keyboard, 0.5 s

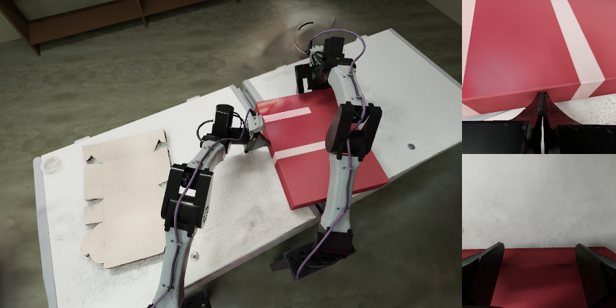R 309 736 681, -12 79 60, 98 -1 21, 86. L 130 744 433, 98 18 7, 7 -2 -100, 0. Camera 793, 0 89 46, 100 0 0

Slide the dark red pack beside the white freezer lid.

R> d7 r4 s1 i1 L> d4 r1 s1
